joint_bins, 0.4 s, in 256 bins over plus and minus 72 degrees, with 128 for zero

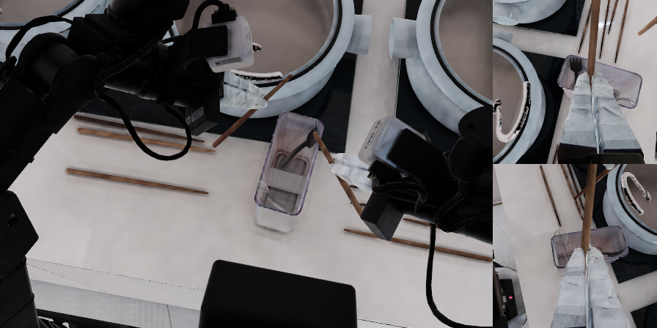R joints 44 89 -99 41 18 -23, 259 -47 332, 31 78 -54, 94 -32 7, 5. L joints -29 106 -123 57 -36 35, 327 55 319, 19 -81 -56, -97 -23 -1, 4. Camera 58 16 884, 31 6 -95, 19 -98 0

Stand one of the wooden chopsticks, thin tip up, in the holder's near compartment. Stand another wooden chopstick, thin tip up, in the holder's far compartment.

133 121 156 78 127 145 0 127 119 163 67 118 101 0
